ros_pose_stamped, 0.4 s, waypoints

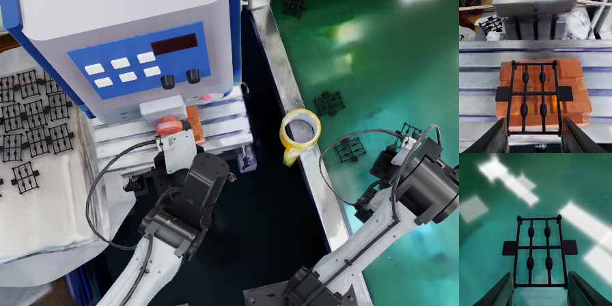R 263 -483 51, 64 -54 -55, -64 -77 1, 40. L 313 8 283, 81 3 -59, 3 -100 -1, 40. Camera 46 -29 1212, 25 -5 -97, -22 -98 0
right_pose: {position: {x: 0.2631, y: -0.4825, z: 0.0508}, orientation: {x: 0.828, y: -0.294, z: 0.446, w: 0.167}}
right_gripper: {position: 0.0402}
left_pose: {position: {x: 0.3130, y: 0.0081, z: 0.2825}, orientation: {x: -0.890, y: -0.009, z: -0.455, w: 0.012}}
left_gripper: {position: 0.0402}

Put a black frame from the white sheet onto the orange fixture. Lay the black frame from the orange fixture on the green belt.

right_pose: {position: {x: 0.2602, y: -0.4760, z: 0.0441}, orientation: {x: 0.830, y: -0.294, z: 0.447, w: 0.160}}
right_gripper: {position: 0.0357}
left_pose: {position: {x: 0.3195, y: 0.0060, z: 0.2904}, orientation: {x: -0.882, y: -0.025, z: -0.470, w: 0.020}}
left_gripper: {position: 0.0352}
